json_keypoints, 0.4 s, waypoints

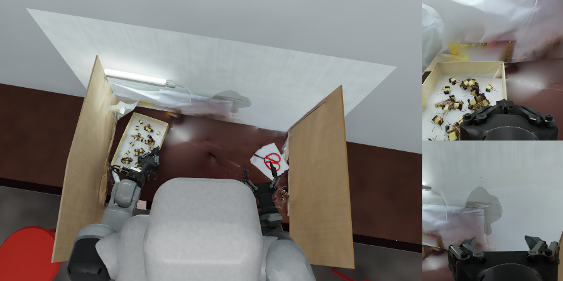R 307 -215 250, 96 14 -24, 15 -99 1, 89. L 420 168 42, 80 -27 -53, -32 -95 0, 2. Camera 21 -40 1394, 31 -1 -95, 2 -100 2
{"right": {"points": [191.3, -231.3, 278.6, 298.6, -160.6, 249.3, 314.6, -268.8, 250.6]}, "left": {"points": [324.1, 199.8, 106.3, 416.8, 157.1, 42.2, 423.8, 177.9, 42.2]}}

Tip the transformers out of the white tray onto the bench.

{"left": {"points": [313.7, 172.8, 121.3, 410.6, 140.7, 57.4, 415.0, 160.2, 57.3]}}
